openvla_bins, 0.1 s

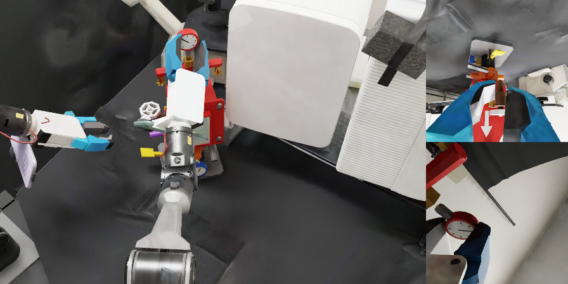R -53 -209 1064, -3 -94 35, -83 -17 -53, 46. L -246 -13 1199, 62 15 77, -51 -67 53, 18. Camera 1119, 0 -63 -78

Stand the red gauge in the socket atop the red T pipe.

128 128 128 128 128 128 3 128 128 128 128 128 128 33
